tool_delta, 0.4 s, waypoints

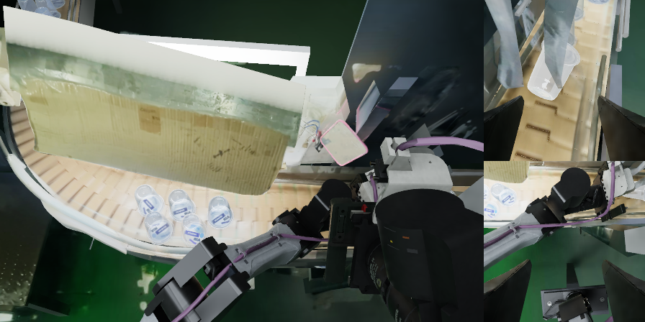R 154 434 143, 2 65 76, 100 0 -2, 72. L 314 726 303, 96 18 24, 24 -2 -97, 77. Camera 811, 0 86 52, 100 0 0

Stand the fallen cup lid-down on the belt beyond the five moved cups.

R500500500500500500499 L492494514499500501499
